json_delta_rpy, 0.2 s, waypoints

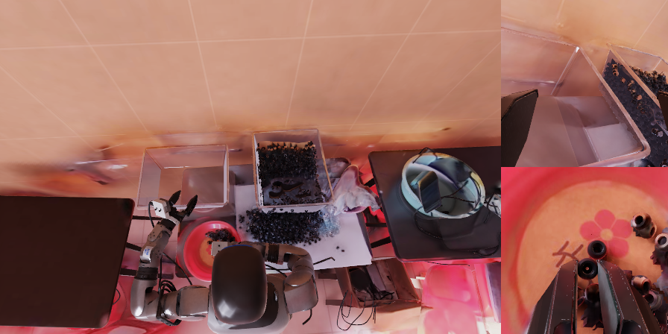R 156 110 19, 5 71 -71, 100 -7 0, 12. L 331 192 225, 86 -49 -10, -41 -81 43, 79. Camera 23 -13 1073, 43 -3 -90, -7 -100 0

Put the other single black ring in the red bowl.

{"right": {"position": {"x": 0.0, "y": 1.7, "z": -2.4}, "rotation": {"roll": -0.1, "pitch": -0.2, "yaw": 0.4}, "grip": 0.32}, "left": {"position": {"x": 0.0, "y": 0.1, "z": 0.1}, "grip": 0.98}}
